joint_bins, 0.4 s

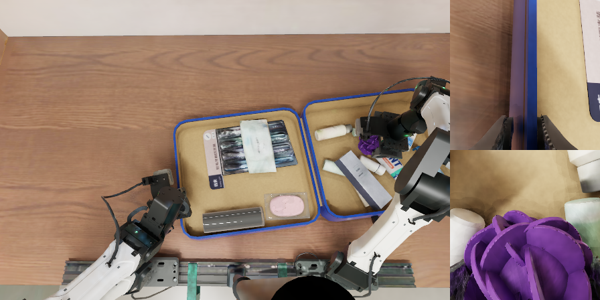R joints -27 124 91 -62 -11 -113, 355 -393 51, 0 21 -98, 100 -8 -2, 78. L joints -35 50 7 -7 -12 -45, 206 160 44, 64 -16 -75, 14 -94 32, 15. Camera 18 16 914, 34 2 -94, 1 -100 -2

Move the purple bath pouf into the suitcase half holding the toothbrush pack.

128 121 138 119 128 128 192 128 128 128 128 128 128 20
